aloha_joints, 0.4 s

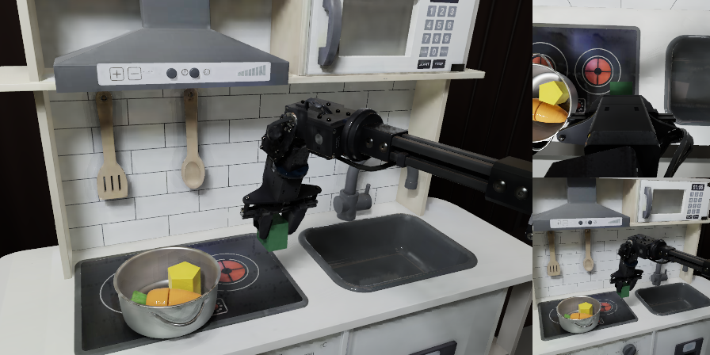R joints 14 -3 3 -6 71 16, 327 65 92, 34 -1 -94, -2 -100 1, 25. Camera -101 287 351, 83 -40 -38, -42 -91 4
[0.247, -0.059, 0.059, -0.107, 1.239, 0.285, 0.49]

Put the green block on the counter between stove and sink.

[0.097, -0.075, 0.223, -0.069, 1.081, 0.163, 0.00]
